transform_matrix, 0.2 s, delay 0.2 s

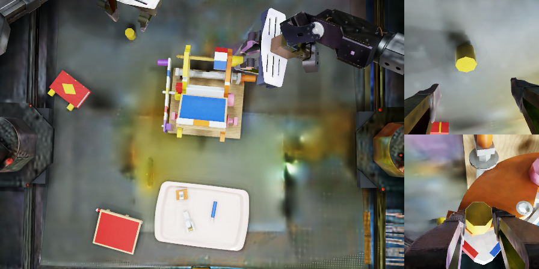R 187 -77 121, -6 52 -86, -99 9 12, 22. L 290 177 70, -25 7 -97, -36 -93 3, 61. Camera -6 -4 846, 4 1 -100, 1 -100 -1
right matrix: -0.133 -0.989 -0.057 0.187 -0.853 0.085 0.515 -0.077 -0.505 0.117 -0.855 0.121; gripper: 0.022
left matrix: 0.898 -0.363 -0.250 0.290 -0.357 -0.932 0.071 0.177 -0.259 0.026 -0.966 0.070; gripper: 0.061

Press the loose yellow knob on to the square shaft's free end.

right gripper: 0.000
left matrix: 0.900 -0.361 -0.245 0.292 -0.351 -0.933 0.086 0.179 -0.260 0.008 -0.966 0.065; gripper: 0.060
